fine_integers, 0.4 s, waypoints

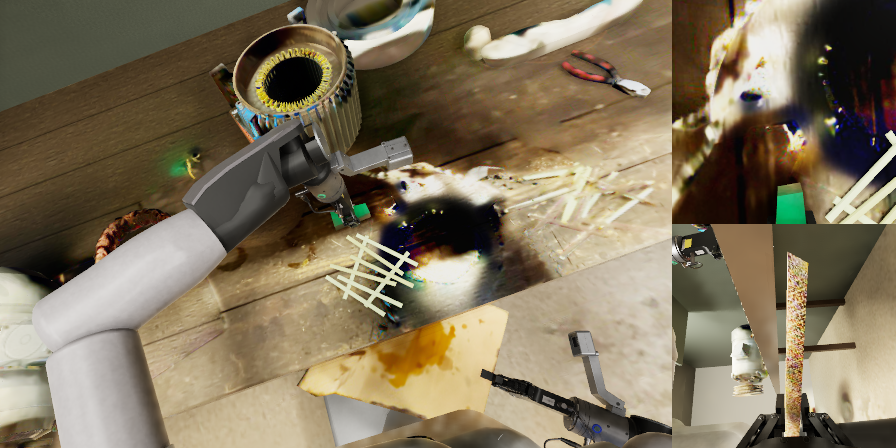R 100 -187 -47, 62 78 -6, -9 -1 -100, 13. L 468 -42 27, 1 -17 -98, -100 -1 -1, 29. Camera 150 -35 719, 40 4 -91, -26 -95 -16
9994,-18720,-4699,-15442,5926,-4601,1270,46776,-4232,2721,21413,-21293,1995,2890

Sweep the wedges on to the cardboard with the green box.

9985,-18735,-4680,-15441,5909,-4603,0,45102,-4448,1999,21483,-21160,1899,0
